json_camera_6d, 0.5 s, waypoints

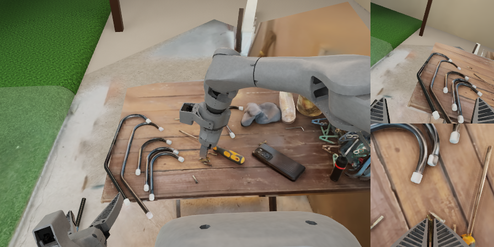R 61 102 1001, -8 62 78, 34 -72 61, 4. L -215 199 728, -3 -31 95, 93 -35 -9, 119. Camera 769, -3 -76 -65
{"right": {"position": [0.061, 0.102, 1.001], "rotation": [-0.937, -0.315, 0.150, 0.338, -0.719, 0.607], "gripper": 0.004}, "left": {"position": [-0.215, 0.199, 0.728], "rotation": [-0.365, -0.883, -0.295, 0.931, -0.354, -0.090], "gripper": 0.119}}

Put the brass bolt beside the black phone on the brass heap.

{"right": {"position": [0.059, 0.108, 1.003], "rotation": [-0.938, -0.313, 0.150, 0.337, -0.716, 0.612], "gripper": 0.001}, "left": {"position": [-0.215, 0.199, 0.728], "rotation": [-0.365, -0.883, -0.295, 0.931, -0.354, -0.090], "gripper": 0.119}}
